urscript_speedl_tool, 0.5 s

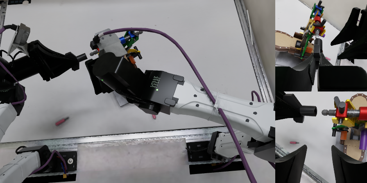R -117 557 253, -59 50 63, 80 23 56, 50. L -201 543 291, 90 -1 43, 37 -50 -79, 9. Camera 804, -1 94 33, 100 1 0

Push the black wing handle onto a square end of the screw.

speedl(in_tool([-0.002, 0.000, 0.001, 0.00, -0.01, 0.00]), a=5) # right
rq_move(103) # right
speedl(in_tool([0.023, 0.009, 0.000, -0.03, 0.02, 0.08]), a=5) # left
rq_move(255) # left
